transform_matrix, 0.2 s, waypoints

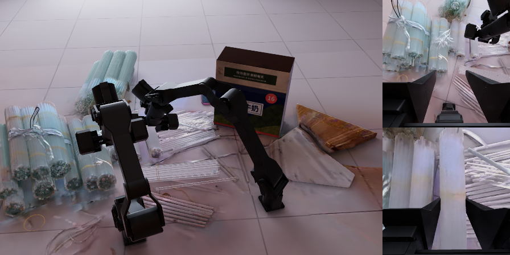R 418 90 44, 41 18 -89, 0 -98 -20, 38. L 161 235 230, 58 5 -81, 8 -100 0, 59. Camera -703 251 945, 75 -22 -62, -28 -96 0
right matrix: 0.913 -0.005 0.408 0.418 -0.086 -0.980 0.181 0.090 0.399 -0.200 -0.895 0.044; gripper: 0.038
left matrix: 0.808 0.081 0.584 0.161 0.065 -0.997 0.049 0.235 0.586 -0.002 -0.810 0.230; gripper: 0.059

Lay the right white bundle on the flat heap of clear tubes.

right matrix: 0.911 0.002 0.412 0.417 -0.082 -0.979 0.186 0.080 0.403 -0.203 -0.892 0.082; gripper: 0.024
left matrix: 0.813 0.084 0.576 0.163 0.067 -0.996 0.050 0.234 0.579 -0.002 -0.816 0.229; gripper: 0.060
